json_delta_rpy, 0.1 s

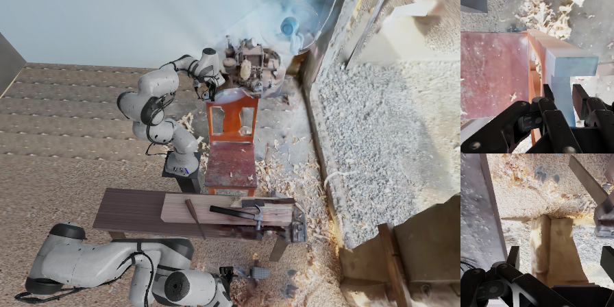R 353 -381 397, 47 0 -88, -2 100 -1, 89. L 152 664 304, -2 3 -100, 0 100 3, 28. Camera 333 -379 1391, -3 51 -86, 100 7 0

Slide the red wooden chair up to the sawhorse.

{"left": {"position": {"x": 0.6, "y": -0.2, "z": -0.6}, "rotation": {"roll": 0.2, "pitch": 0.0, "yaw": 0.2}, "grip": 0.00}}
